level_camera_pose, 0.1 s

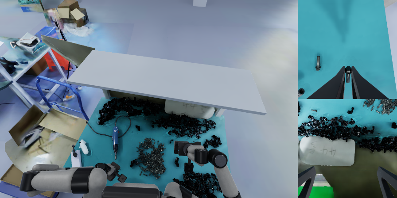R 211 791 335, 3 81 59, -100 0 4, 89. L -225 1103 253, 1 100 -4, -53 -3 -85, 9. Camera 1155, 1 76 65, 100 -1 0
R553698334503581559400500504089 L444776313501600496447497415009

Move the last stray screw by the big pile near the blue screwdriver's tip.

L439781309500600499447500415000
